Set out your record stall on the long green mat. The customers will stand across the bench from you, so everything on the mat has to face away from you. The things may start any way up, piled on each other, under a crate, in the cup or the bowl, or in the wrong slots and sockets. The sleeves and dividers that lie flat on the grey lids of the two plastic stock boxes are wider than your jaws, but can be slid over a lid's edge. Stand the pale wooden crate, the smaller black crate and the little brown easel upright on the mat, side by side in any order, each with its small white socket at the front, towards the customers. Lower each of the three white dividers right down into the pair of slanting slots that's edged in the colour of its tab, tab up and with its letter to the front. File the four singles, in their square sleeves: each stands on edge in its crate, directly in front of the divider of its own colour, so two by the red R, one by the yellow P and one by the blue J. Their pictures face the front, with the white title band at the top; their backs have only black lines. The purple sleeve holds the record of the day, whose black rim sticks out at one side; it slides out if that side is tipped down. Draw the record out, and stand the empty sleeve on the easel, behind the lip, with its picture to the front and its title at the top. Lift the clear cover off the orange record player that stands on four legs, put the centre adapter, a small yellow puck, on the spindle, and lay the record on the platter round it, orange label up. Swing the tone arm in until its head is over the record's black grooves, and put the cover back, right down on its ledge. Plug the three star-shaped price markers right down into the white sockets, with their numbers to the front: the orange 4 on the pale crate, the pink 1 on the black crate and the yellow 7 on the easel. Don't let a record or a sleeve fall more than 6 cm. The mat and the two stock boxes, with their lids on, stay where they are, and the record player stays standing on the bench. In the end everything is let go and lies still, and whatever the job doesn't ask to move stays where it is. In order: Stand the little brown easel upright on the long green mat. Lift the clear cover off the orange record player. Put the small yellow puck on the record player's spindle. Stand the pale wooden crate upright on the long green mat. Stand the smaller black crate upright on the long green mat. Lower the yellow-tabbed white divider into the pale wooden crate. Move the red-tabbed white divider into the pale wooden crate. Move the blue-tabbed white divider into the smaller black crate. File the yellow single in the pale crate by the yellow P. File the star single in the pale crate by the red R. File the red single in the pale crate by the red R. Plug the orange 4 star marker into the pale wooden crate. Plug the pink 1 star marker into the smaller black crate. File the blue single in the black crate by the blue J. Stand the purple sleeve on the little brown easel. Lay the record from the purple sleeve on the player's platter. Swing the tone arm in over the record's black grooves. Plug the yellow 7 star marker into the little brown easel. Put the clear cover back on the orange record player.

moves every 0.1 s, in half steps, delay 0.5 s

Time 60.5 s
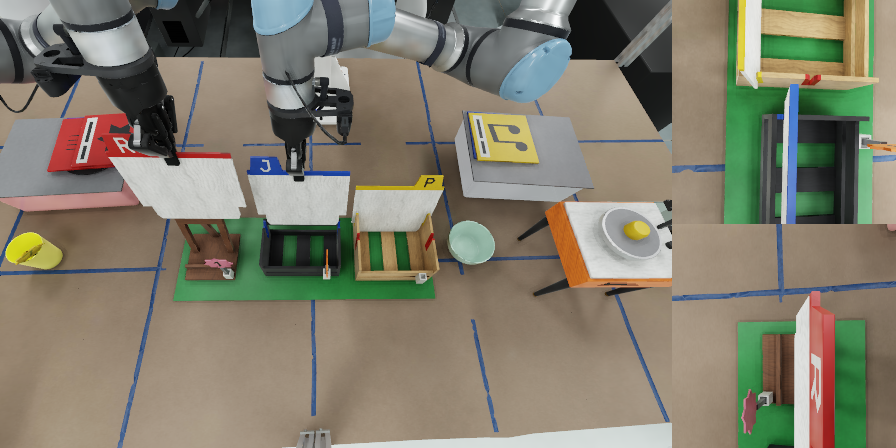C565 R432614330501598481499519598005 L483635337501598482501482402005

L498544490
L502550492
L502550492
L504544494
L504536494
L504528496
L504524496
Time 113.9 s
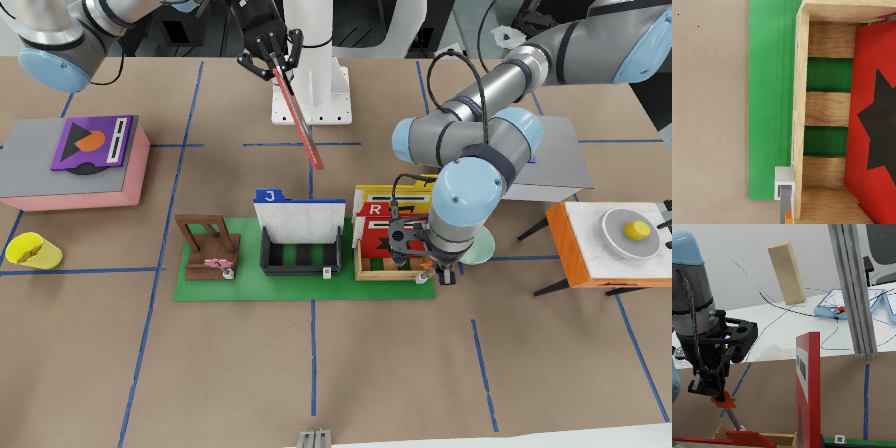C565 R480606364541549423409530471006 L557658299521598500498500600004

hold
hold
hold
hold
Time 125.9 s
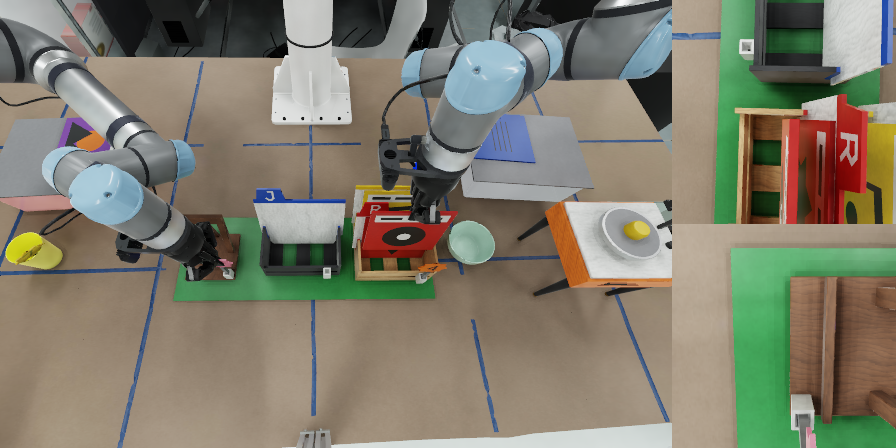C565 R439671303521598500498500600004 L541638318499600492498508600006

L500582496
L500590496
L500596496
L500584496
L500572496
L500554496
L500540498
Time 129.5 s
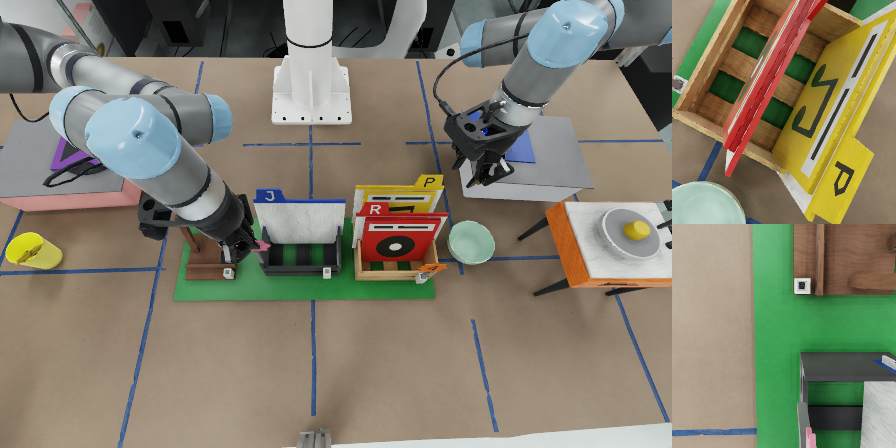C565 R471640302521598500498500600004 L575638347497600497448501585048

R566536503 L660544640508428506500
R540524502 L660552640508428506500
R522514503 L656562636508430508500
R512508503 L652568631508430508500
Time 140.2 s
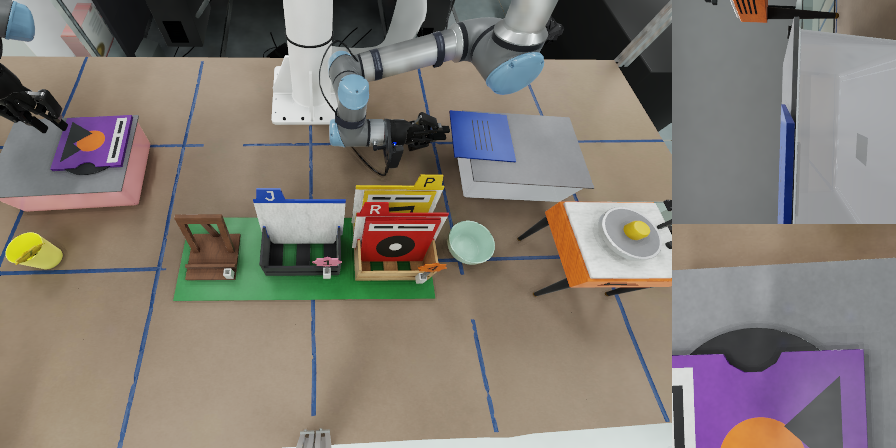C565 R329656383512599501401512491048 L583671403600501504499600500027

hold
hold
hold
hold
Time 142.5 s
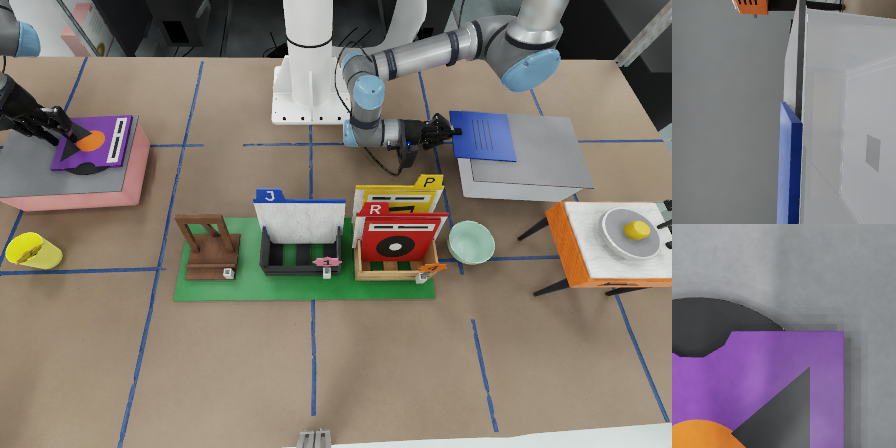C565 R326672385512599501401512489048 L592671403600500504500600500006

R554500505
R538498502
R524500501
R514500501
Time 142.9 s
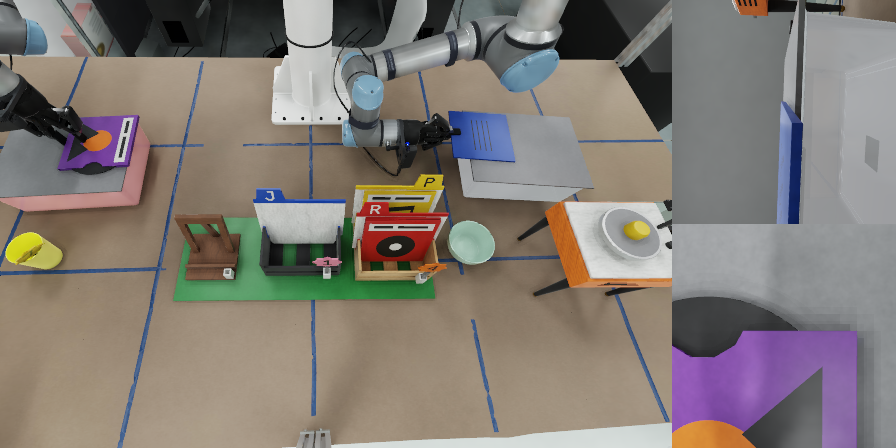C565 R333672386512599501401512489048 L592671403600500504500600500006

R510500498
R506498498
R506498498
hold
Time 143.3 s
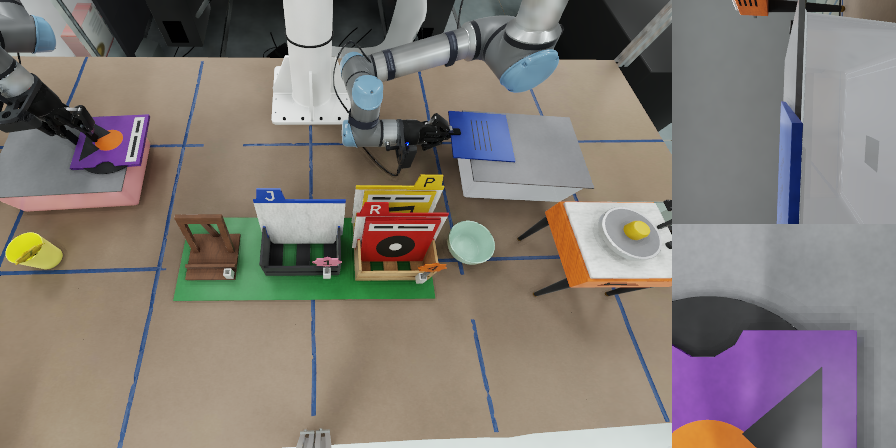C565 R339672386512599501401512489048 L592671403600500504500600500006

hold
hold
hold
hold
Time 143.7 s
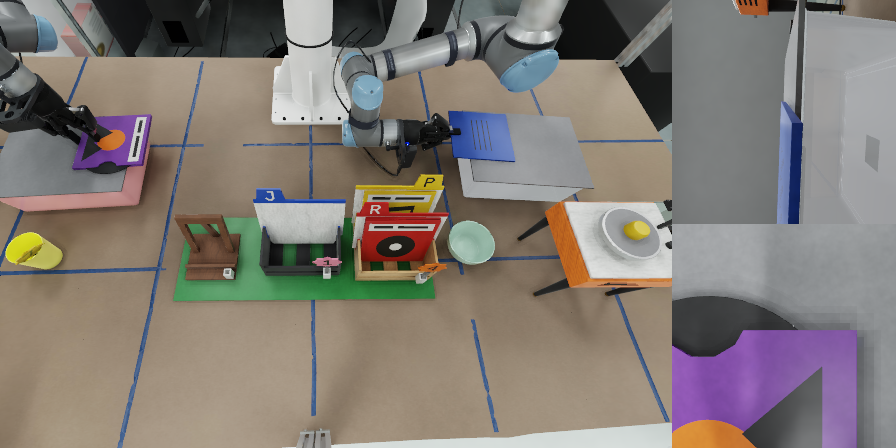C565 R340672386512599501401512489048 L592671403600500504500600500006

hold
R498478500 L500476498
R496454500500500502500 L500454498498500502495
R520430503499500518483 L492412494483498517495
R542416506496500534483 L485378487469496531495
R572408507495500556483 L473342479450492548495
R596406511493500572490 L465318474435490561495
R608410511492500578500 L458302466427486571495
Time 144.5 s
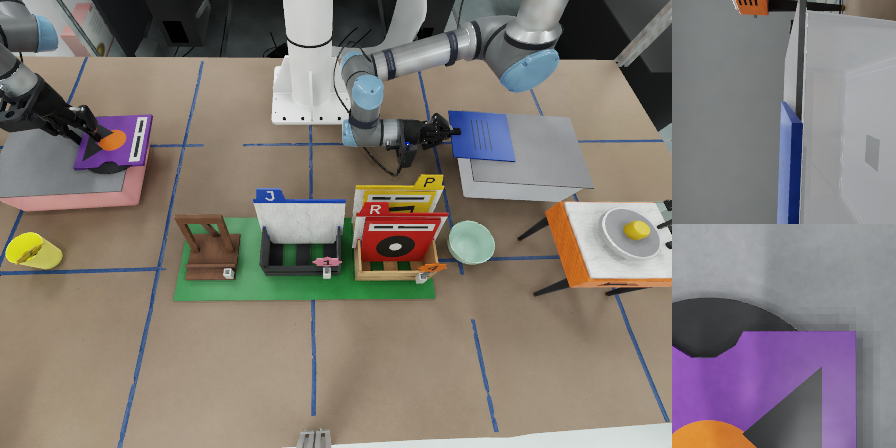C565 R341670386512599501401512489048 L592670403600500504500600500006

R611412513490500580500 L452294462422482576495
R613416515490498580500 L440294455422476578495
R615420516490498580500 L430296449424470580495
R625424516490498584500 L419302442426462583495
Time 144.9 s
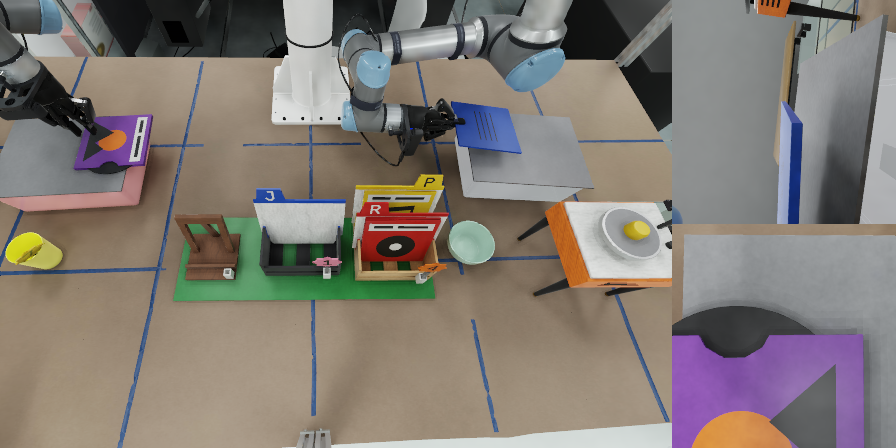C565 R347661386497600499401497489031 L589655402599515505486598485006

R635426516490498588500 L407306436430458583495
R649440519490498594500 L393316425434452583495
R661454520489498600500 L382324418440446585495
R645494521489498604500 L366338408446442586495
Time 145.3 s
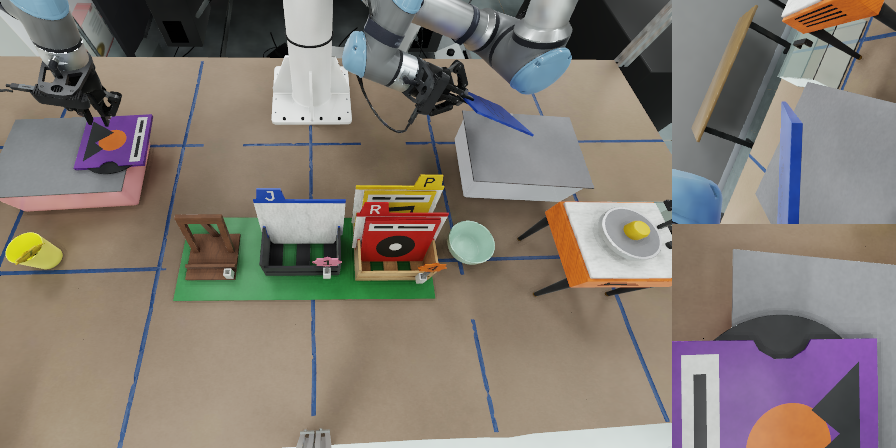C565 R360652387466594496406466490031 L582631397589546502460579454006

R623530520489498602500 L355350401450438586495
R571576517487498604500 L343366392458434586495
R523616513487498606500 L333380386462432586495
R488630507489498598500 L324404379470432585495
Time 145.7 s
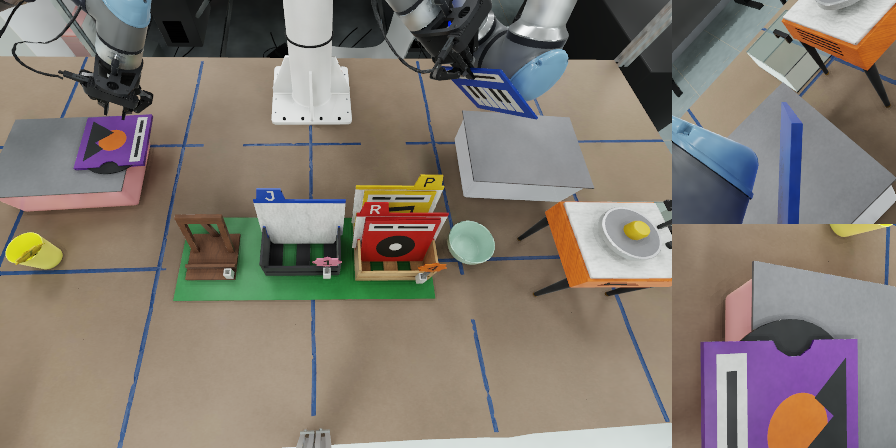C565 R373647388438579494422438492031 L571608389568574499449546427006

R464630504490498590500 L318422373476432583495
R458608502492498574500 L324446377484440573495
R460588502493498560500 L333464382491446566495
R470558501496498540500 L362482403496460550495
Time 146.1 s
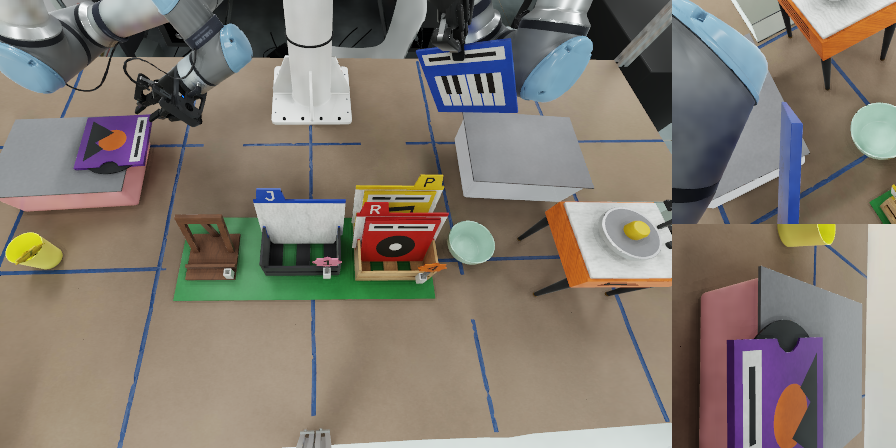C565 R386652390411545491455411495031 L553592377538593496461512409006

R480536501497498524500 L392494421498470536495
R490520502499500512500 L427500444499480522495
R496510500500500506500 L452504462499488514495
R498506500 L467504472500492508495
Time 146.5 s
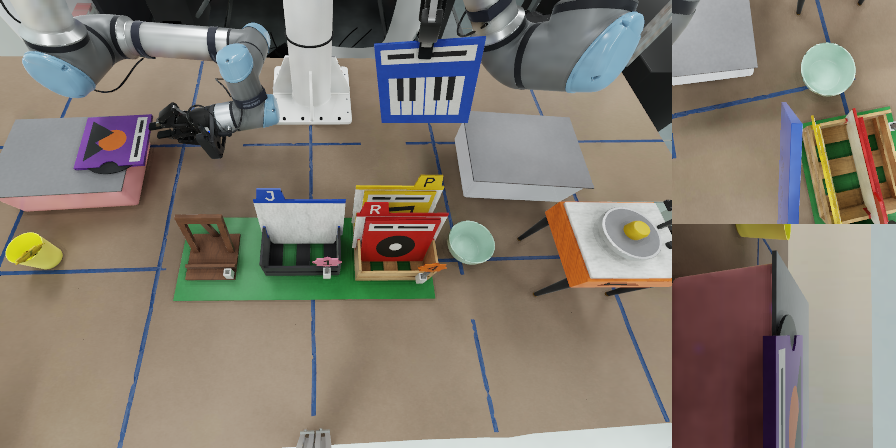C565 R382667390401511489489401499031 L531584363507600493486494401006

L477504479500496504495
L481504481500496504495
L481504483
L479504483
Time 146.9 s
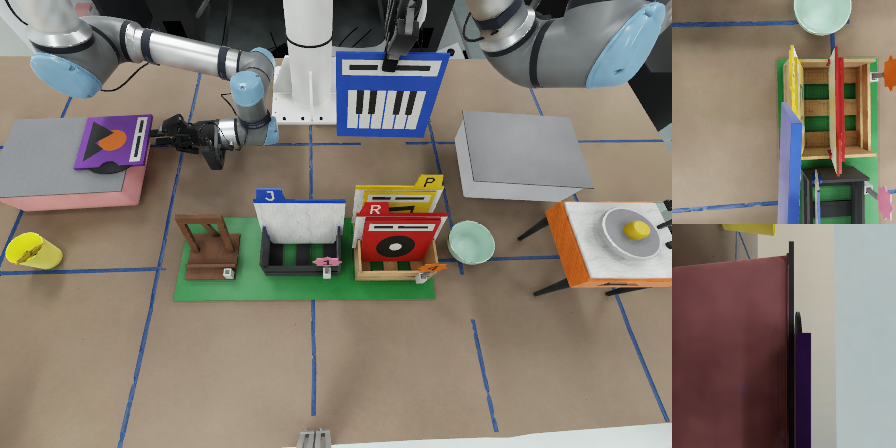C565 R380671390401501489499400500031 L519583354493599492499492400006

L477504483
L469510479500498502495
L461514474
L438528457
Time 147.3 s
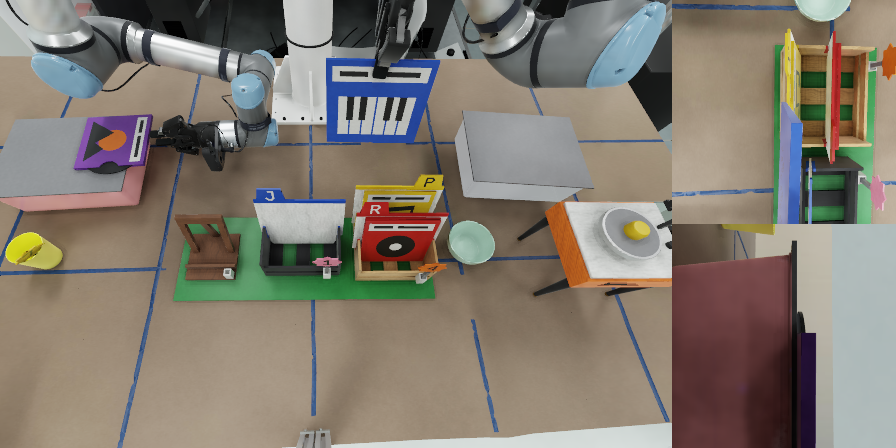C565 R380672390401500489500400500031 L516584352491599492501492400006

L419542442
L393572425
L378598414
L374628412
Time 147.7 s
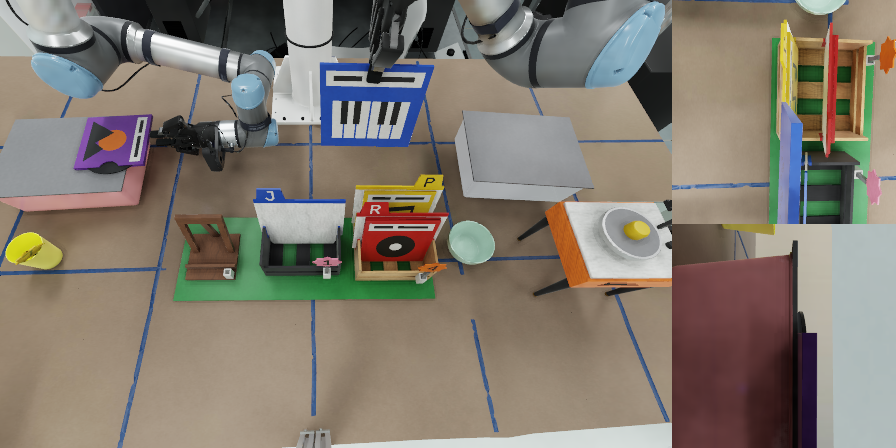C565 R380672390401500489500400500031 L513584350490599492501492400006

L376652414
L391668425
L405678435
L428664451
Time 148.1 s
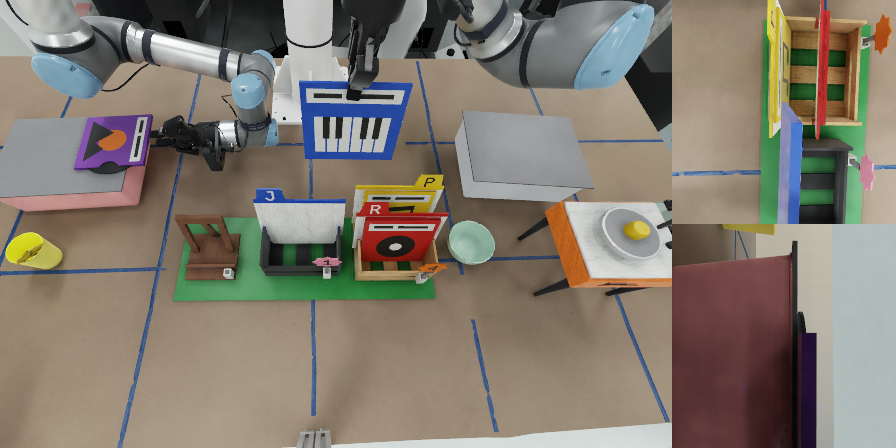C565 R380672390401500489500400500031 L503590342490599492502492400006

L448648463
L467624476
L481604485
L488572491
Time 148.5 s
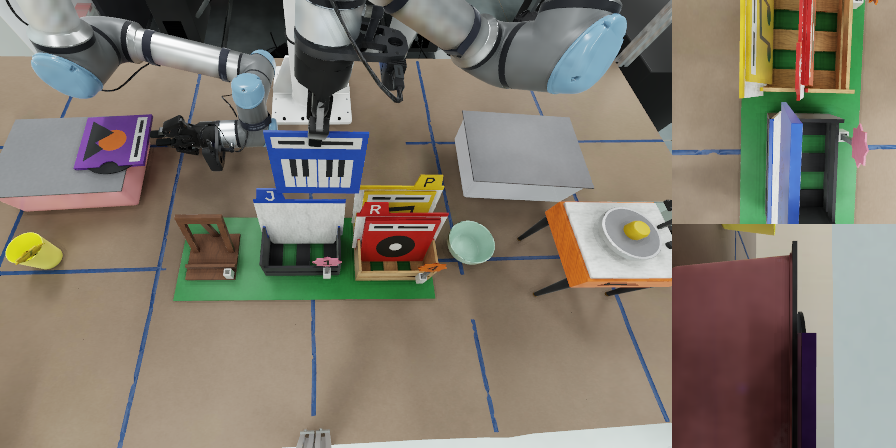C565 R380672390401500489500400500031 L489608332490599492502492400006

L494548496
L498528498
L500516498
L502508498
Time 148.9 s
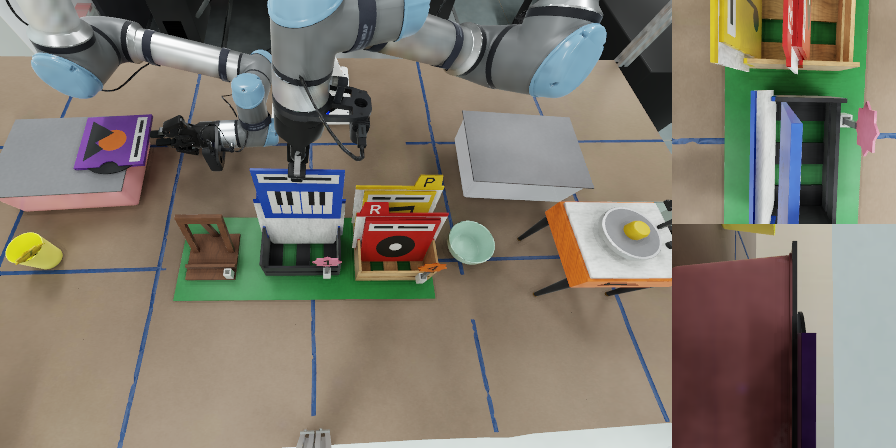C565 R380672390401500489500400500031 L483625328490599492502492400006

L502504498
hold
hold
hold
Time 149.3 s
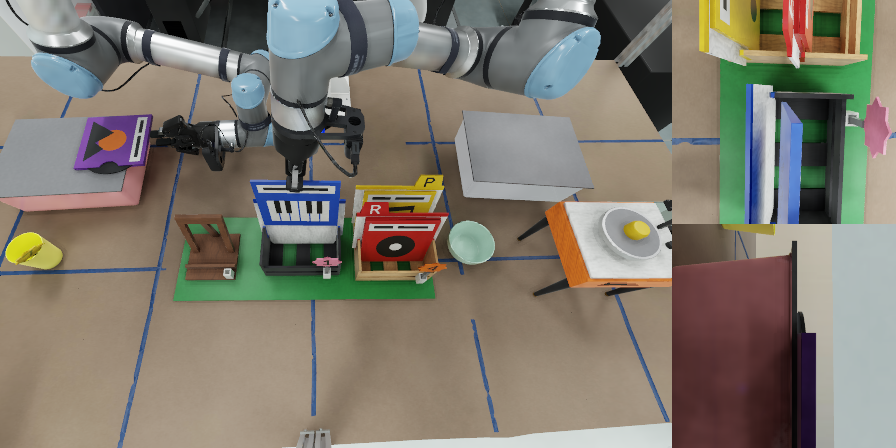C565 R380672390401500489500400500031 L482630328490599492502492400006

hold
R478500497 L500510500498498502495
R456500494 L500524500
R442500493 L498532500
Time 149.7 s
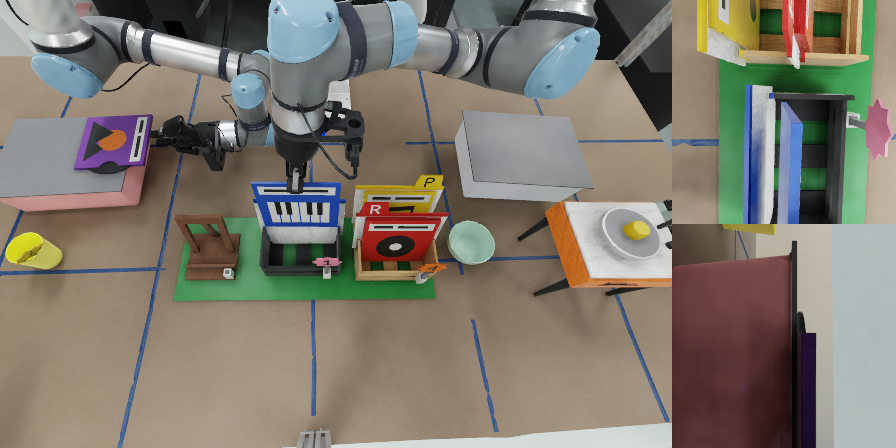C565 R380672390401500489500400500031 L482631328490599492502492400006

R436500491 L498536500
R450500492 L498534500
R466500494 L498528500
R482498495500500500469 L498524500
R494498498500500500469 L498522500
R500498498500500500469 L500516500
L500512500
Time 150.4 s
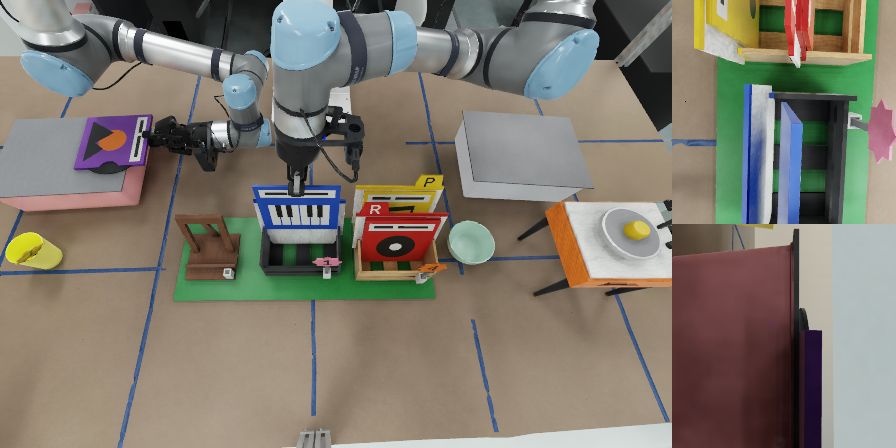C565 R373672390401500489500400500031 L482635328489599491503491400006

R504500498500500500483 L500506500
R504500498500500500490
R504500500500500500490
R504500500500500500490
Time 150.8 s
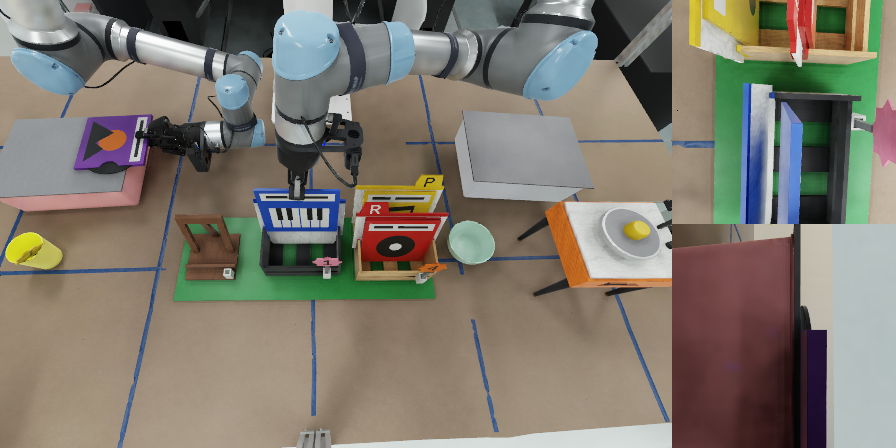C565 R371672389401500489500400500018 L482638327489599491503491400006

R504500500
hold
hold
hold
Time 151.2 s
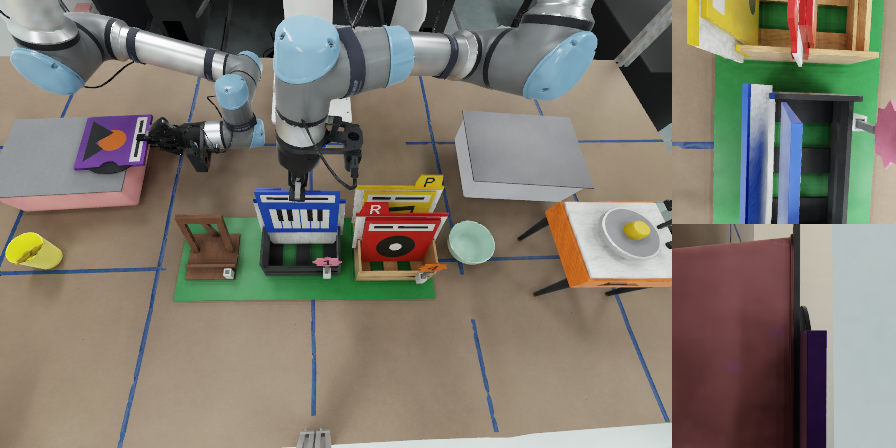C565 R371672389401500489500400500010 L482638327489599491503491400006

hold
hold
L500520498
L500540498
L500562496
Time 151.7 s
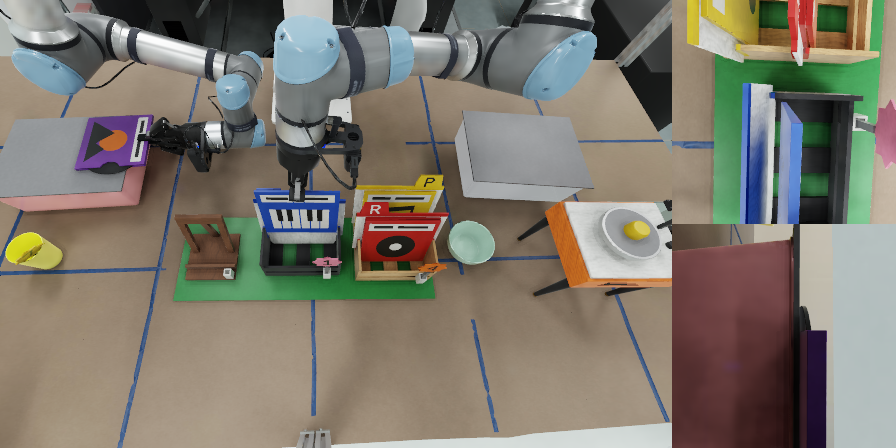C565 R371672389401500489500400500010 L482639327489599491503491400006

L500580496
L500590496
L500594496
L500582496
L500570498
L500552498
L500538498
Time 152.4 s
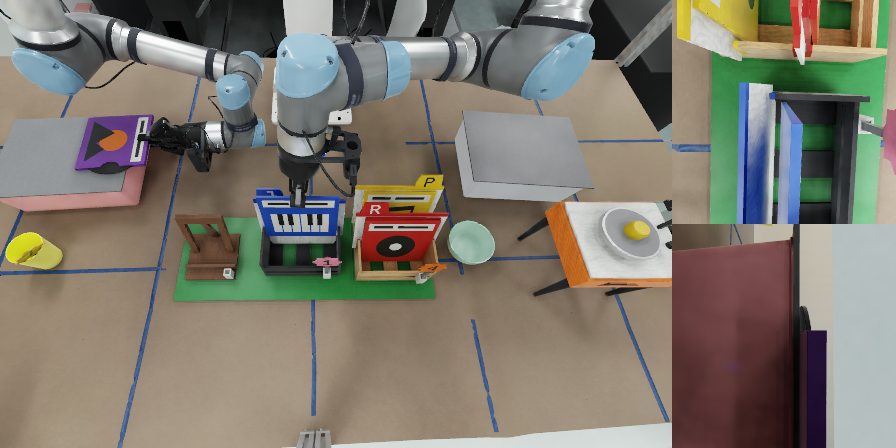C565 R371672389401500489500400500010 L482646327489599491503491400006

L500524498
L500514500
L500508500
L500504500
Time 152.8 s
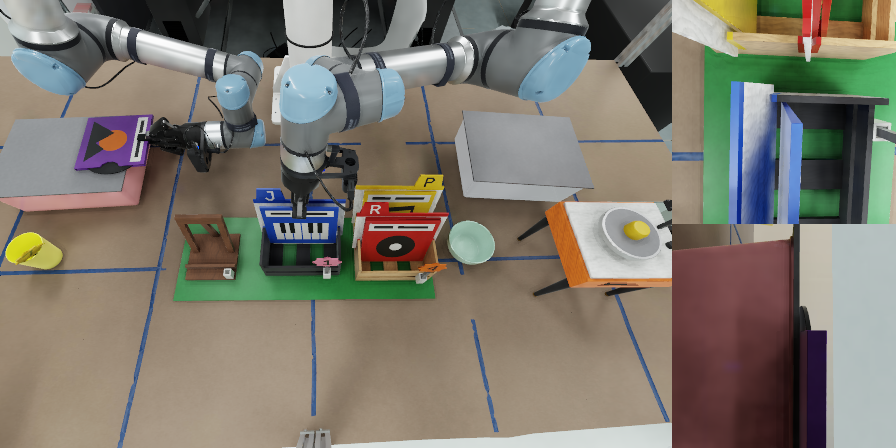C565 R371672389401500489501400500010 L482656327489599491503491400006

hold
hold
hold
R502476498500498498491 L500500500498500500514
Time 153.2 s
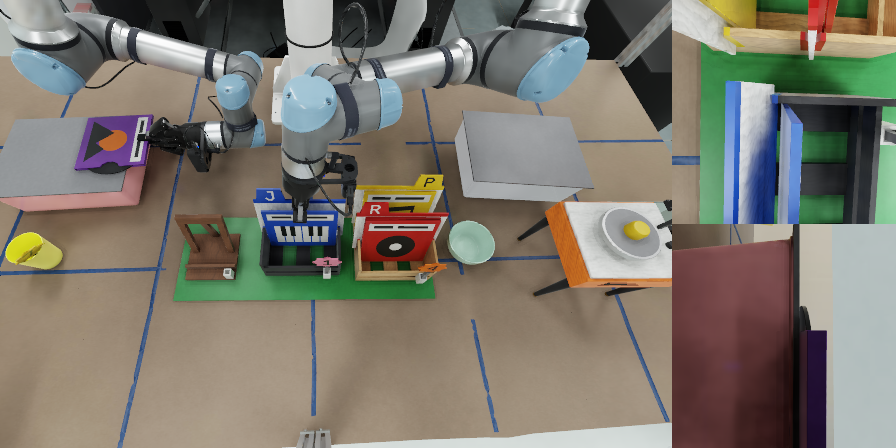C565 R371672389401500489500400500010 L482658326489599491503491400006

R504454496500496498491 L500500500498500500509
R519418475500472490491 L502476502498500500509
R534390452501448484491 L504450506500500500509
R555370429503424476491 L509424518490504502509
R572356411505404470491 L515406527482506505509
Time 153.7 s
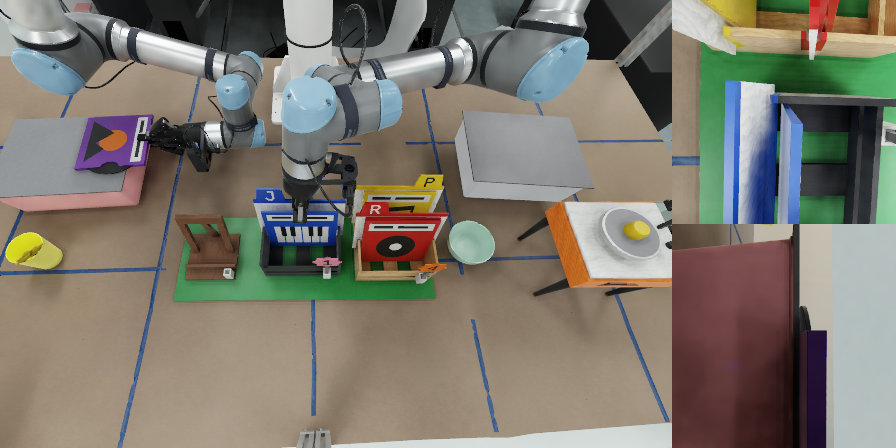C565 R371671389401500489500400500010 L482659326489599491503491400006

R591352402507392470491 L522404551457514512510
R605352397509386470491 L529410573437522519510
R623358396511382477491 L529418600419530526500
R635362396511380480491 L533418612406534532500
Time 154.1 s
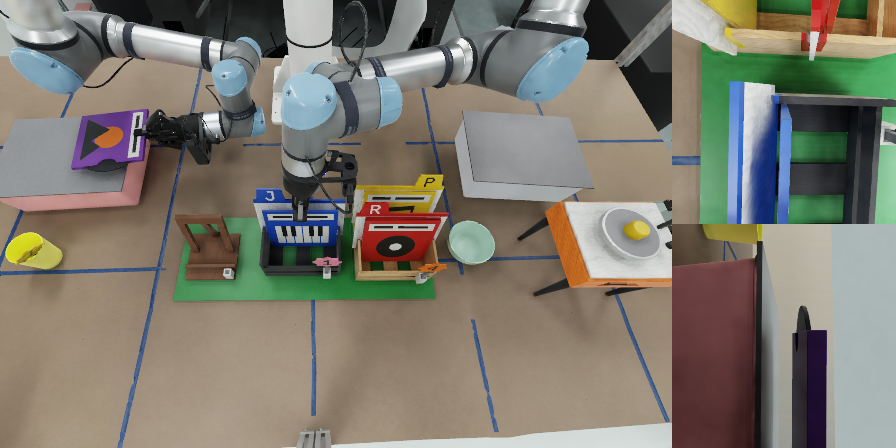C565 R374661386403504476496400499010 L482656327489599490503490400015

R637380408509388486491 L534414622398538533500
R634394418506398490491 L536410626394538535500
R625410434502410494491 L538408630394538535500
R617424443500420498491 L540408630394536535500
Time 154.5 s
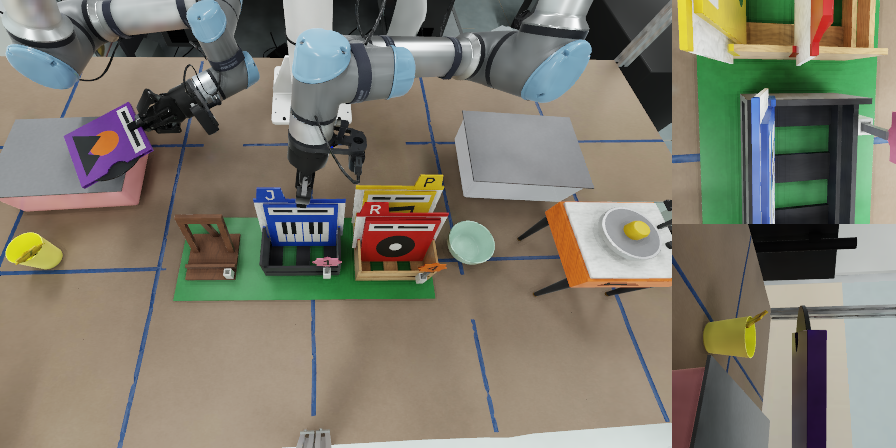C565 R385644374424517437486401491010 L485646334483595473497472404024

R608434453496428500491 L542410630396536535500
R598446461494438500491 L544414628398534533500
R575456472494452500491 L537436596425524524500
R563460475492458500491 L540446592429522523500
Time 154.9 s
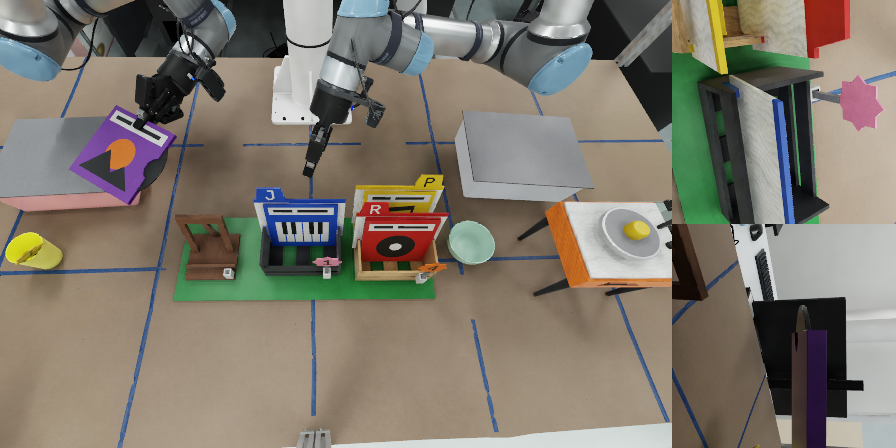C565 R401631363461524411487403480010 L488637348464572441488434426024

R557466477492462502491 L538450590429522523500
R557470479492462502491 L532456580435520521500
R559472479492462502491 L527462571443518517500
R561474479490460502491 L522474549459512512500
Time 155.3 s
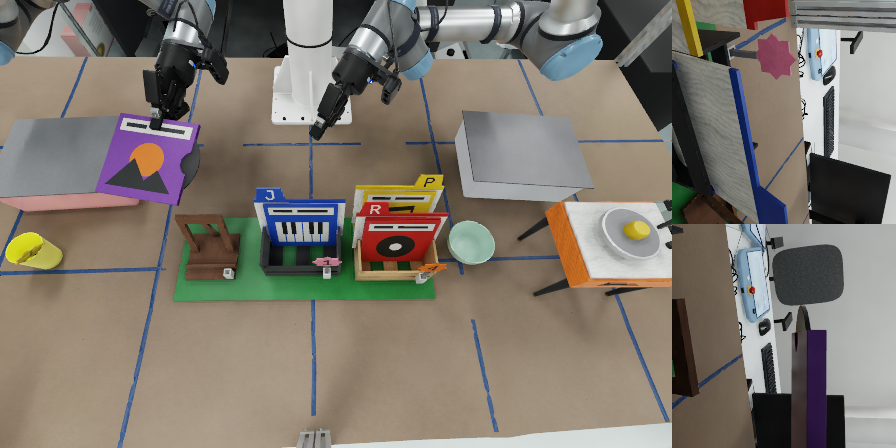C565 R414625357488524404492403477010 L491627363445537425491408462024

R565476479490458502491 L515484531476508507500
R579476480486448499491 L507490516486504503500
R597474479484438499491 L502494508494502502500
R629476486478420497491 L500498504
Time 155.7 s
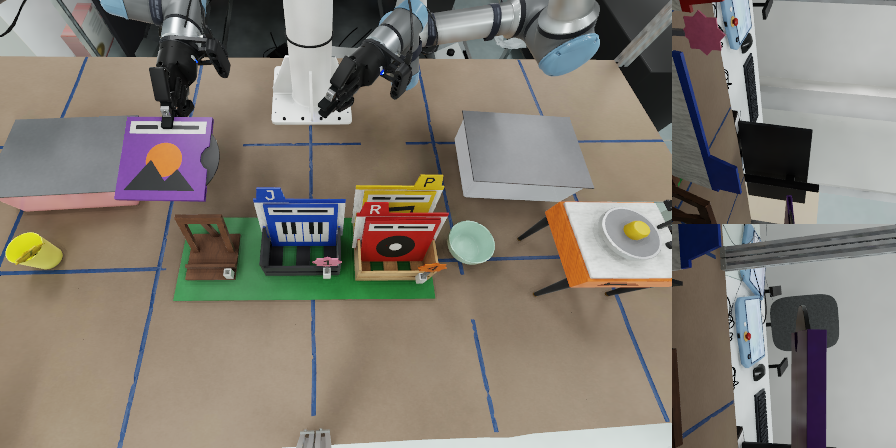C565 R421622355502522403496403477010 L495621373436510424497401489024

R661476492470404495491
R678480510464392490491
R691482531459384486491
R670482542459394486491
